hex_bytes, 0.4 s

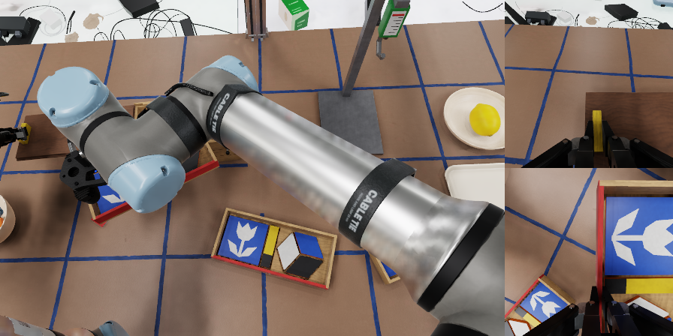R -227 617 238, 0 100 -1, -46 1 89, 7. L -603 663 413, -6 77 63, 99 0 10, 13. Camera 798, -4 91 42, 100 5 0

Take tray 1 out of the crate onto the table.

8B671784B7F280D798FFF800800800800800800FFF
